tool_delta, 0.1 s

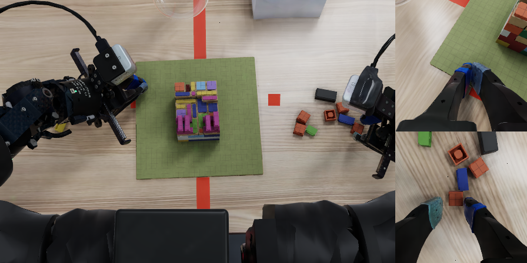R 236 830 255, -36 92 17, 43 1 90, 21. L -98 830 326, 69 61 40, 50 0 -87, 0. Camera 849, -1 96 29, 100 1 0

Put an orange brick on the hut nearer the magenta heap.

R498501503499499500499 L500500500500500500500
